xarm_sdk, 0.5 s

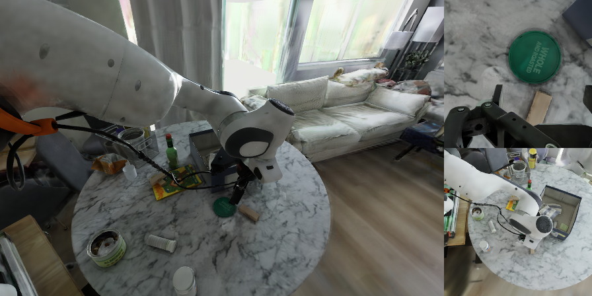R 594 -324 95, -8 25 -96, 97 26 -1, 88. Camera 229 -515 583, 67 46 -59, 58 -82 2
arm.set_servo_cartesian([594.3, -323.6, 95.3, -179.5, -15.2, 105.0])
arm.set_gripper_position(850)

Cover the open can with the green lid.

arm.set_servo_cartesian([595.5, -318.5, 12.2, -180.2, -12.0, 108.8])
arm.set_gripper_position(847)
